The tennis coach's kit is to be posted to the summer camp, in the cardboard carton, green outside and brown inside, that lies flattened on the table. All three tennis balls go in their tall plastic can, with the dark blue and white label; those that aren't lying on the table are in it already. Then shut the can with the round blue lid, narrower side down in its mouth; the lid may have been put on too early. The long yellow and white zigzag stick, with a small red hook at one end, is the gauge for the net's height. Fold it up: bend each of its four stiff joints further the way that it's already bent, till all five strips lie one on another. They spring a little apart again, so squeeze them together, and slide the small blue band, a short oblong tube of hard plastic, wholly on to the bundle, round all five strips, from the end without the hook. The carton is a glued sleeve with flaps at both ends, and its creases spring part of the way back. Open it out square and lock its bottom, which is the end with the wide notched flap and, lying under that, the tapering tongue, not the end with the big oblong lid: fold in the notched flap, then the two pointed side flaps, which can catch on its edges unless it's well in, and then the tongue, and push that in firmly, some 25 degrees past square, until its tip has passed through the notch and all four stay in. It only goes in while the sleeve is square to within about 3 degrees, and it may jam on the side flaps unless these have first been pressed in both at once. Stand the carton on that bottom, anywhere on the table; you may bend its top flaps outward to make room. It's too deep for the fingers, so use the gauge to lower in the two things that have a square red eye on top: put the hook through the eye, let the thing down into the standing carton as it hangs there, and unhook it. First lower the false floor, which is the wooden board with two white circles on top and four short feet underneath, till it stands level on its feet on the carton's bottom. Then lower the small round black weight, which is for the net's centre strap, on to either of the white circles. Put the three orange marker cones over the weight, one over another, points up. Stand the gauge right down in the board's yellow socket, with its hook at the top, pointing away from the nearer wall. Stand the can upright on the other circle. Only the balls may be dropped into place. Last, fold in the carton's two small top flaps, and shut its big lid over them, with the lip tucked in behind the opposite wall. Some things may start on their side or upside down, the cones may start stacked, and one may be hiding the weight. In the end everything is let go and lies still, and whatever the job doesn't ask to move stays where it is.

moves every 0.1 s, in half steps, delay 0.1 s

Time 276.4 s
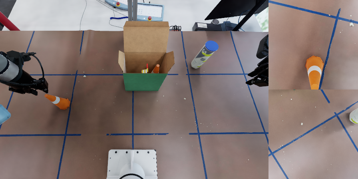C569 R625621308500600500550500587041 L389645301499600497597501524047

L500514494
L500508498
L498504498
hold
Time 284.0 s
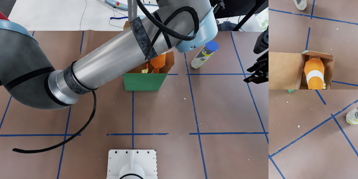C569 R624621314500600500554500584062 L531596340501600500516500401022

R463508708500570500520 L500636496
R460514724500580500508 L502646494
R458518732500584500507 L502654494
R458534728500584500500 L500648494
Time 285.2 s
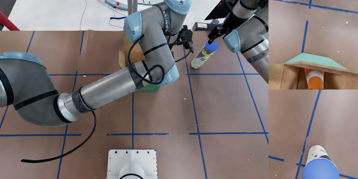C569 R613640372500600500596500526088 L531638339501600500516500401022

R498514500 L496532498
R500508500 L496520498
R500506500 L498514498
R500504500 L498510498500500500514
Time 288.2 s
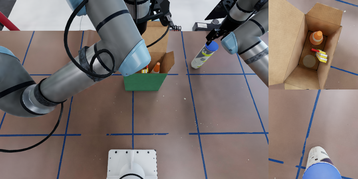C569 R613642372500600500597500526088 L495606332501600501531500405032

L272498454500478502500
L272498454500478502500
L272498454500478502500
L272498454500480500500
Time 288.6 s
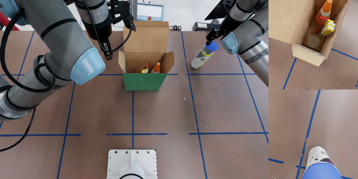C569 R613642372500600500597500526088 L471606327500600501539501408032

L272498454500480500500
L272498454500482500500
L272498454500484500500
L274496454500488500500
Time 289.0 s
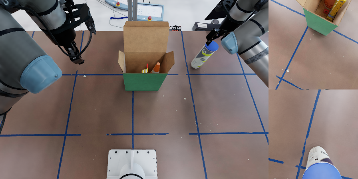C569 R613642372500600500597500526088 L444606322500600501546501411032

L274496454498492500500
L274498452
L274500452
L276510452
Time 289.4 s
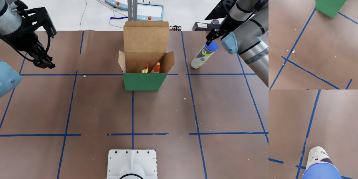C569 R613642372500600500597500526088 L417606317500600500549500413032

L278518453
L298540457
L316558460
L361572468
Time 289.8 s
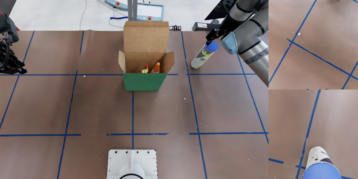C569 R613642372500600500597500526088 L390608312500600500550500413032

L397580476
L435562483
L462544490
L480526493
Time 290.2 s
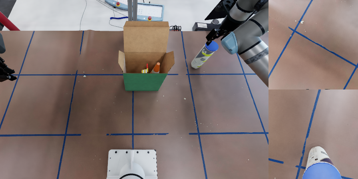C569 R613642372500600500597500526088 L377617309500600500550500413032

L490512496
L494506496
L496502498
hold
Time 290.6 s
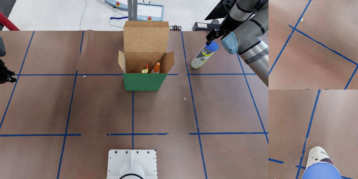C569 R613642372500600500597500526088 L375619308500600500550500413032

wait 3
R502518498
R504538498
R502554498
R502566496
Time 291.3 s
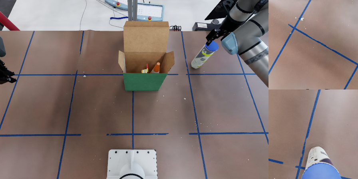C569 R613643372500600500597500526088 L374619308500600500550500413032

R500562498
R500556498
R500540498
R500526498
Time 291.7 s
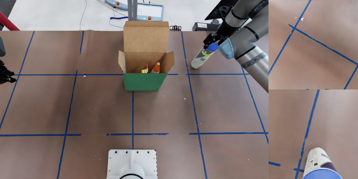C569 R614650372500600500597500526088 L374619308500600500550500413032

R500516498
R498510498
R498506498
R498504498
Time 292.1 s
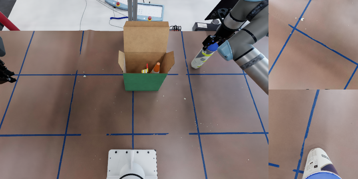C569 R614652372500600500597500526088 L374619308500600500550500413032

R500504500500500500460
R500504500500500500460
R500504500500500500460
hold
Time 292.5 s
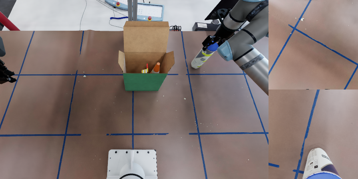C569 R614653372500600500597500526081 L375619308500600500550500413032

R498502500500500500460
R498502498500500500460
R500476498500500500460
R500450498
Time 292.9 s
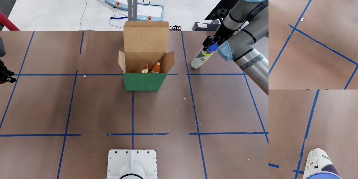C569 R614653372500600500597500526075 L374619308500600500550500413032

R473430469500494500490
R447414442500488500490
R412408406500482500490
R389408377500478500490
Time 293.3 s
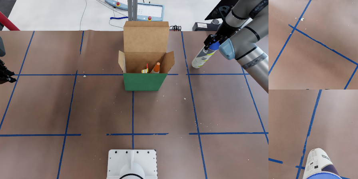C569 R611646369500600500596500528075 L374619308500600500550500413032

R372410357500474500490
R361408348500470500490
R357408344500468500490
R355408344500468500490
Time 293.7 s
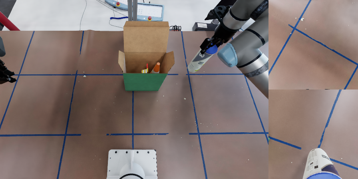C569 R596635353500600500593500537075 L374619308500600500550500413032

R355408344500468500490
R353408344500468502490
R353408344500468502490
R351408344500466502490
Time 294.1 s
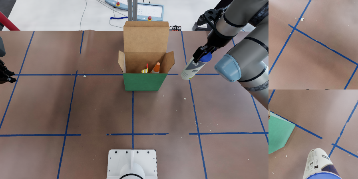C569 R579625335500600499587500549075 L374619308500600500550500413032

R348408352500466500490
R342406359500466500490
R329406383500466500490
R318404406500466500490
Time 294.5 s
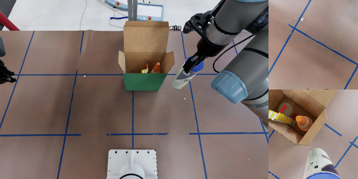C569 R560614317500600499579500561075 L374619308500600500550500413032

R307402436500464500490
R300400461500464502490
R295398481500464500490
R294398493500464502490
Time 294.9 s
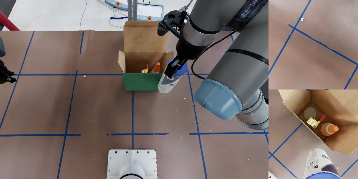C569 R537603309500600499570500572075 L374619308500600500550500413032

R298398513500464500490
R303400530500464500490
R340418555500468500490
R373436574500474500490
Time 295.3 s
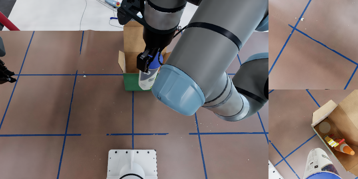C569 R513592310500600499558501581075 L374619308500600500550500413032

R416462594502482500490
R453478610502490502490
R475492619
R489500625
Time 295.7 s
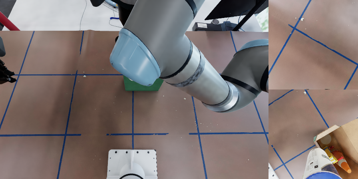C569 R501587320501600499551500586075 L374619308500600500550500413032

R495502616
R499504608
R499500578
R500498552
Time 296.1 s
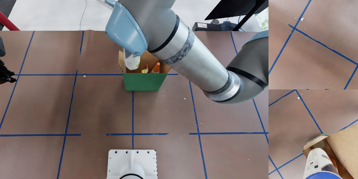C569 R500588335500600500551500586075 L374619308500600500550500413032

R501496530
R501494516
R500494508
R500494504
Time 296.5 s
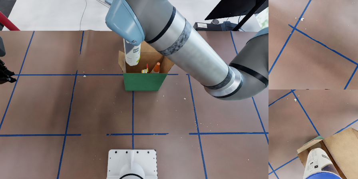C569 R500588339500600500551500586075 L374619308500600500550500413032

R500494500
R498496498
hold
hold
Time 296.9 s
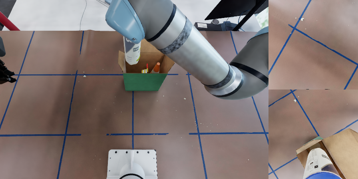C569 R500587340500600500550500586075 L374619308500600500550500413032

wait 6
R502520496
R504538498
R504570498
R504598498500500502490
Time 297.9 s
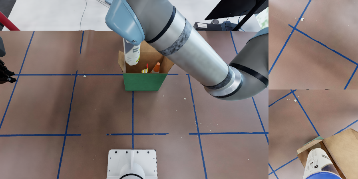C569 R500589339500600500550500586075 L374619308500600500550500413032

R502620498
R500636498
R500644498
R500650498
